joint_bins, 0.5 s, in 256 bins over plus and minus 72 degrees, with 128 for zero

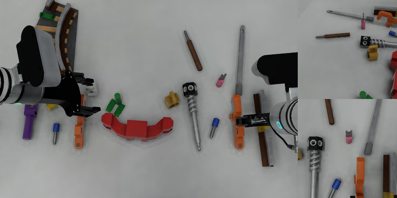R joints 98 77 -41 108 5 -20 -15, 324 -214 99, 28 5 -96, 12 -99 -2, 58. L joints -47 -66 -21 -81 49 -24 76, 370 137 125, 22 -56 -80, -96 -26 -9, 57. Camera 110 14 790, 35 0 -93, 0 -100 0

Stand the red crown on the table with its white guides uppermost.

75 92 177 122 83 155 120 238 131 101 106 186 117 66 187 228
